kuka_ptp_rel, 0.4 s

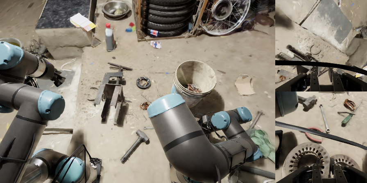R joints 19 -107 143 -102 -78 26, 238 -385 72, 7 45 -89, 99 -17 -1, 28. L joints 73 -126 111 -103 -82 38, 377 342 437, 49 -1 -87, 70 60 39, 30. Camera -88 -15 989, 56 -1 -83, -1 -100 1

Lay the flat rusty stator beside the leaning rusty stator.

R: PTP_REL {A1 8.23, A2 13.78, A3 -8.89, A4 -7.05, A5 3.71, A6 8.15}
R: GRIP(0.3)
L: GRIP(29.5)
